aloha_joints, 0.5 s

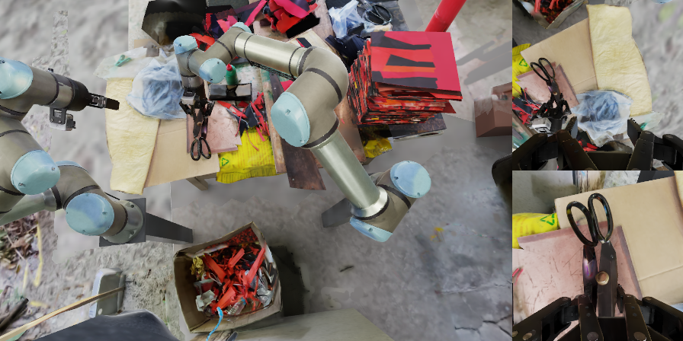R joints 133 -38 61 -98 -72 53, 379 175 2, -41 6 -91, 20 98 -3, 35. L joints 39 -138 128 -100 -79 -29, 303 394 311, 35 -12 -93, 33 94 0, 71. Camera -164 -9 1043, 28 -2 -96, -11 -99 -1
[0.681, -2.401, 2.235, -1.745, -1.382, -0.510, 0.82, 2.316, -0.655, 1.068, -1.711, -1.249, 0.924, 0.40]

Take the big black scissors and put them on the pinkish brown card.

[0.812, -2.436, 2.236, -1.729, -1.421, -0.403, 0.82, 2.316, -0.638, 1.078, -1.733, -1.248, 0.925, 0.00]
